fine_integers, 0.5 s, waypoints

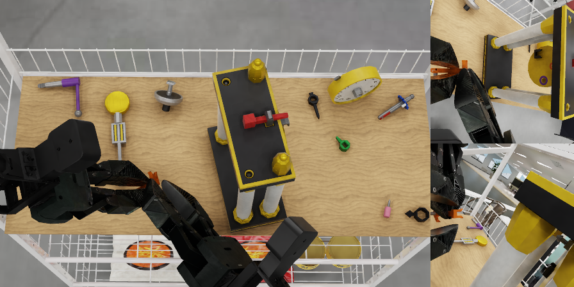R 510 108 133, 79 57 -21, 19 -56 -81, 27. L 512 132 127, 21 -66 -73, -96 -29 -1, 5. Camera 238 30 1025, 35 0 -94, 1 -100 0
50977,10807,13332,-18905,3362,-10858,2705,51231,13184,12724,20627,-15407,8340,475

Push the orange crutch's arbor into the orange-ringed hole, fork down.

51425,11024,13229,-18890,3385,-10851,524,51238,13204,12714,20626,-15421,8341,52
